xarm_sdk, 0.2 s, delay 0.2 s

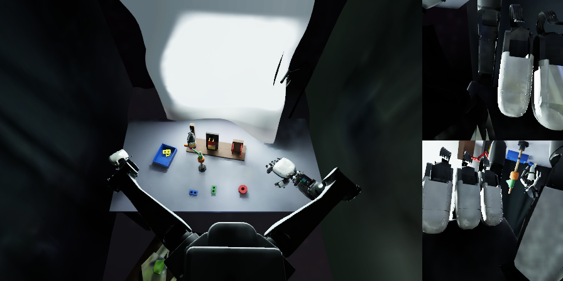R 347 -244 107, -23 65 -73, -82 -53 -22, 55, tips 42 116 75, 45 36 81, 22 79 11, 36 77 -2, 48 77 -19. L 403 533 39, 31 -26 -92, 63 78 -1, 33, tips 19 -102 81, 20 -43 83, 16 -73 18, 32 -72 8, 49 -71 -4. Camera -127 50 1248, 51 3 -86, 6 -100 0
right.set_servo_cartesian([347.2, -244.2, 107.0, -163.4, 40.7, -45.9])
right.set_gripper_position(494)
right.move_thumb(41.6, 116.4, 74.5)
right.move_index(45.3, 35.8, 81.3)
right.move_middle(22.5, 78.7, 10.9)
right.move_ring(35.7, 77.5, -2.4)
right.move_little(47.5, 76.5, -19.0)
left.set_servo_cartesian([403.2, 533.0, 38.9, -179.6, 23.5, 141.1])
left.set_gripper_position(302)
left.move_thumb(19.2, -102.3, 81.2)
left.move_index(20.3, -42.8, 82.6)
left.move_middle(15.6, -73.1, 17.9)
left.move_ring(32.0, -72.2, 7.6)
left.move_little(48.7, -71.3, -3.6)

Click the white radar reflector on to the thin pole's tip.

right.set_servo_cartesian([347.0, -244.3, 107.1, -163.4, 40.7, -45.9])
right.set_gripper_position(543)
right.move_thumb(41.6, 116.1, 74.5)
right.move_index(45.3, 36.0, 81.2)
left.set_servo_cartesian([404.1, 530.4, 21.9, -179.5, 23.5, 141.2])
left.set_gripper_position(364)
left.move_thumb(19.2, -102.1, 81.2)
left.move_index(20.4, -43.3, 82.4)
